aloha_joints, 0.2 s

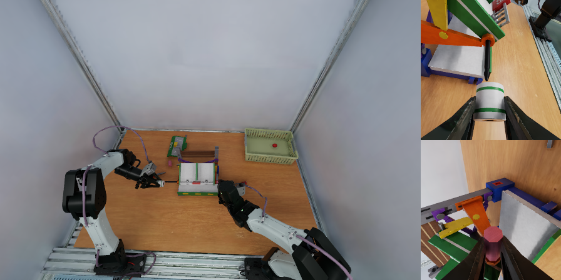R joints 42 76 34 9 19 111, 317 -100 128, 80 28 -53, -55 -2 -83, 15. L joints 6 114 77 -78 58 98, 307 194 122, -13 -86 -49, -95 -3 30, 29. Camera -51 -64 895, 63 2 -77, 3 -100 0
[0.106, 1.982, 1.351, -1.363, 1.005, 1.711, 0.32, 0.725, 1.332, 0.587, 0.152, 0.331, 1.942, 0.17]

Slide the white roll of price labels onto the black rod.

[0.088, 1.949, 1.346, -1.306, 1.017, 1.669, 0.00, 0.725, 1.332, 0.587, 0.152, 0.331, 1.942, 0.00]
